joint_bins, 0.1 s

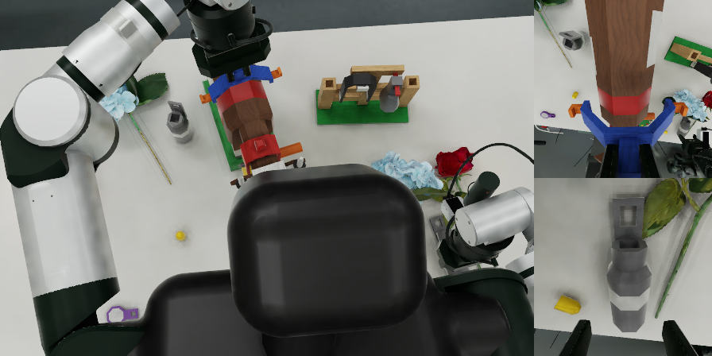R joints 9 -44 3 -113 -39 89 -85, 106 -377 75, -22 -4 -97, 18 -98 0, 64. L joints -109 37 -69 -59 102 96 25, 422 43 377, -17 -9 -98, 26 -97 4, 16. Camera 60 26 1192, 22 -2 -98, -8 -100 0

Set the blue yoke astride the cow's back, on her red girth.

128 128 128 128 128 128 128 190 130 128 127 126 127 126 127 0
